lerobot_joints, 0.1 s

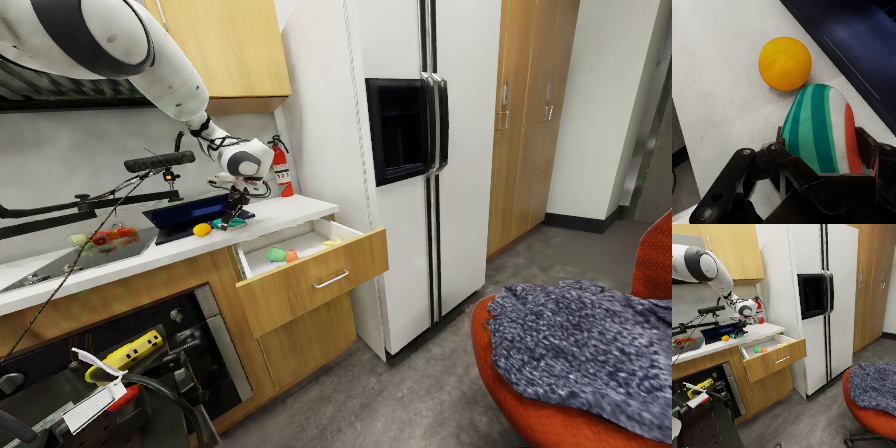R joints 16 42 23 -90 29 121 56, 466 504 161, -43 48 -76, 64 76 12, 66. Camera 252 -374 355, 62 72 -31, 71 -69 -16
{"j1.pos": 16.2, "j2.pos": 41.8, "j3.pos": 23.3, "j4.pos": -90.1, "j5.pos": 28.5, "j6.pos": 120.6, "j7.pos": 56.4, "grip.pos": 76}

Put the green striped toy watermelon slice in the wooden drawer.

{"j1.pos": 16.1, "j2.pos": 41.5, "j3.pos": 23.3, "j4.pos": -90.2, "j5.pos": 28.7, "j6.pos": 120.2, "j7.pos": 56.6, "grip.pos": 31}
